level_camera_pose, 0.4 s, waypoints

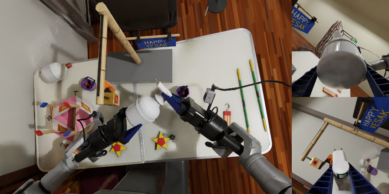R -49 595 83, -73 -30 61, 1 89 45, 32. L -153 639 7, 82 -28 50, 23 -63 -74, 94. Camera 903, -19 98 12, 98 19 0
R488649271427470561501589545032 L462660252582472550523437426094

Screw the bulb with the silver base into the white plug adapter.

R488649271427470561501589545000 L462660252582472550523437426059
